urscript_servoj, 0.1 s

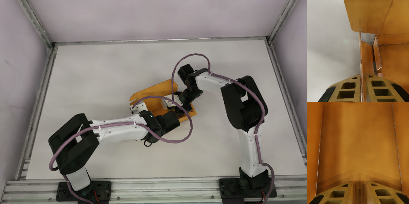R joints 26 124 83 -47 -38 -88, 316 -39 15, -24 56 -79, 92 40 0, 12. L joints -59 100 62 -49 -39 -82, 244 91 68, 56 28 -78, 40 -91 -4, 1. Camera -141 21 943, 49 2 -87, -1 -100 -3
servoj([0.4541, 2.1701, 1.4551, -0.8184, -0.6546, -1.5303]) # right
rq_move(221) # right
servoj([-1.0382, 1.7501, 1.0815, -0.8490, -0.6805, -1.4327]) # left
rq_move(253) # left

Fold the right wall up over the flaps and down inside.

servoj([0.4532, 2.1748, 1.4493, -0.8177, -0.6179, -1.5327]) # right
rq_move(223) # right
servoj([-1.0438, 1.7945, 1.1655, -0.8719, -0.6748, -1.4511]) # left
rq_move(255) # left
